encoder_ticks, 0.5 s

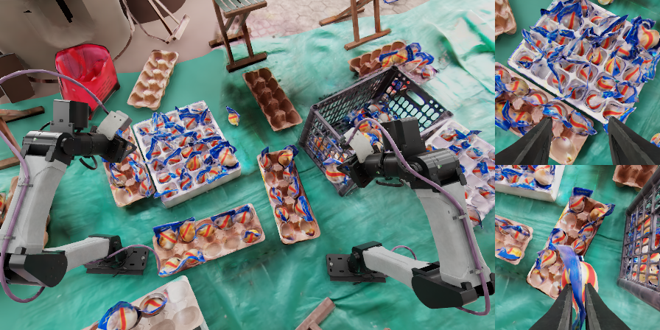R joints 18 66 89 -81 -17 -19, 212 -280 331, 38 43 -82, 68 -73 -7, 10. L joints -2 69 79 -66 16 23, 284 341 292, 52 -30 -80, -50 -87 0, 46. Camera -132 -14 966, 47 -1 -88, 3 -100 2
2250,2802,3062,1121,1855,1829,10,2021,2830,2947,1292,2233,2305,46

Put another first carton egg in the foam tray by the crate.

1969,2776,3105,1083,1783,1730,5,2021,2830,2947,1292,2233,2305,47
